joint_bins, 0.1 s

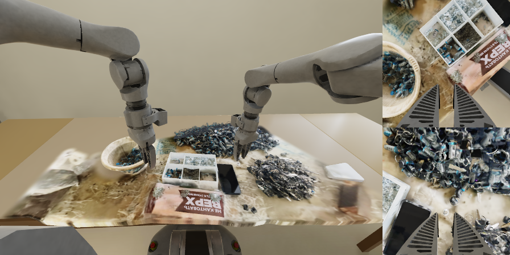R joints 13 -21 -127 -50 111 -68 6, 336 -222 54, 2 0 -100, 42 -91 1, 34. L joints -33 42 123 -101 -126 73 17, 194 184 159, -1 0 -100, -71 -71 1, 32. Base. Camera -230 25 598, 84 0 -55, 0 -100 0

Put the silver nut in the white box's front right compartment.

128 128 127 128 129 128 128 75 128 128 128 128 128 128 128 71 128 128 128
